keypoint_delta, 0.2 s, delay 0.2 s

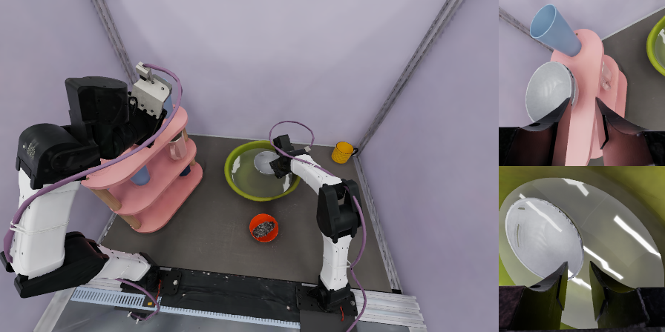R 140 738 555, 12 85 52, 45 42 -79, 28. L -248 340 402, 6 35 93, 84 49 -24, 29. Camera 827, 2 79 62, 100 -2 0

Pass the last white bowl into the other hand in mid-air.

R502521509500501500505503492 L504504496502506497495502500
